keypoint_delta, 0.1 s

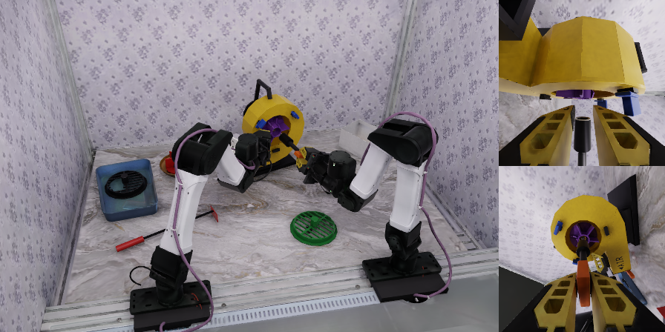R 158 768 1127, -48 -1 88, -34 92 -17, 13. L 56 766 1216, 35 1 94, -1 -100 2, 23. Camera 941, 0 58 81, 100 0 0

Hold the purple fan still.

R500500500496512498504488502 L498500504500510500500501499
